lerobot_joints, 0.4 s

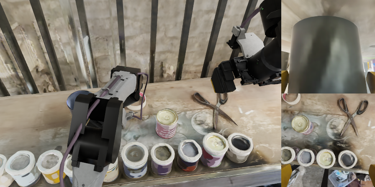R joints -13 76 97 -84 -6 -11, 271 -253 304, 47 1 -88, 0 -100 -2, 94. L joints -27 142 121 -73 -48 85, 472 108 69, 31 69 -66, -92 40 -1, 92. Camera -73 84 679, 69 -18 -70, -26 -97 0
{"right_j1.pos": -12.9, "right_j2.pos": 76.3, "right_j3.pos": 97.4, "right_j4.pos": -84.2, "right_j5.pos": -6.3, "right_j6.pos": -10.8, "right_grip.pos": 100, "left_j1.pos": -27.3, "left_j2.pos": 141.6, "left_j3.pos": 120.8, "left_j4.pos": -72.9, "left_j5.pos": -48.2, "left_j6.pos": 84.9, "left_grip.pos": 98}

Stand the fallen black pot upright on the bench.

{"right_j1.pos": -12.9, "right_j2.pos": 76.3, "right_j3.pos": 97.4, "right_j4.pos": -84.2, "right_j5.pos": -6.3, "right_j6.pos": -10.8, "right_grip.pos": 100, "left_j1.pos": -27.2, "left_j2.pos": 141.8, "left_j3.pos": 121.4, "left_j4.pos": -73.3, "left_j5.pos": -48.2, "left_j6.pos": 85.0, "left_grip.pos": 100}
